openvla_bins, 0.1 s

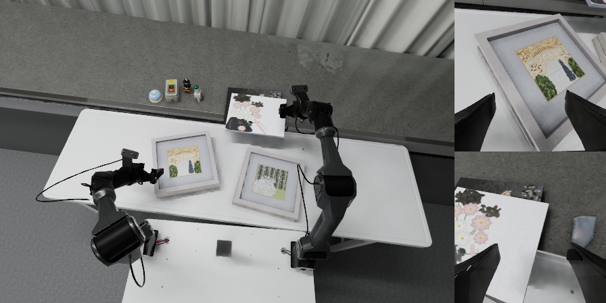R 257 -172 990, -14 -23 96, 99 -7 13, 76. L -292 67 939, 39 -17 90, 91 21 -36, 85. Camera 1001, 2 -46 -89

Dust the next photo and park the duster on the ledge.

138 125 134 128 132 133 191 128 128 128 128 128 128 218
